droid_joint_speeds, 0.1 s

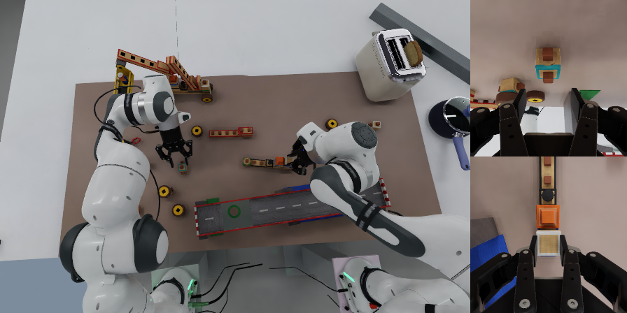R joints 17 2 11 -124 16 134 -63, 490 -89 120, 4 26 -97, 99 -15 0, 31. L joints -5 36 -4 -80 -5 72 -11, 506 348 68, -70 -7 -71, 10 -99 0, 57. Camera 324 140 934, 23 -2 -97, -5 -100 1

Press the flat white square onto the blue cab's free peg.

[0.00, 0.00, 0.00, 0.00, 0.01, 0.00, -0.01, 1.00, 0.00, -0.01, 0.00, -0.02, 0.00, -0.01, 0.01, 0.34]
